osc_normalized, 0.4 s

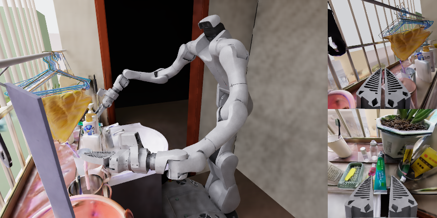R 700 -398 117, 66 5 -75, 7 -100 -1, 65. L 714 316 238, 86 -52 -5, -51 -82 -26, 9. Base. Camera 633 923 620, -32 -88 -34, -94 34 0

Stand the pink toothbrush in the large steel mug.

[0.000, 0.000, 0.000, 0.000, 0.000, 0.000, -0.11, 0.001, 0.117, -0.321, -0.360, 0.082, 0.190, 1.00, 0.000, 0.000, 0.000]
